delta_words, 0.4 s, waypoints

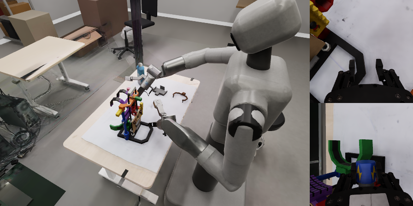R -154 736 758, -62 65 -45, 23 69 69, 32. L -7 795 653, -32 72 62, 94 14 32, 35. Camera 844, 0 69 72, 100 0 0

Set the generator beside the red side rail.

R right 0 close 32 L left 8 down 12 near 13 tipaway 4 ccw 6 tipright 7 open 1
